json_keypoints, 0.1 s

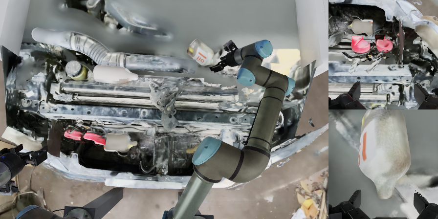R 862 -367 413, 15 45 -88, 73 -65 -21, 88. L 367 358 709, 47 -1 -88, 1 100 0, 88. Camera 357 -122 1530, 21 2 -98, 6 -100 0
{"right": {"points": [844.1, -421.4, 518.9, 822.7, -332.1, 424.8, 901.5, -401.9, 402.2]}, "left": {"points": [310.8, 359.3, 815.5, 367.7, 411.8, 709.2, 366.1, 304.2, 709.7]}}

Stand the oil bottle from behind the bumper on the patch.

{"right": {"points": [848.6, -411.7, 511.9, 824.0, -323.4, 417.6, 905.2, -390.4, 395.2]}}
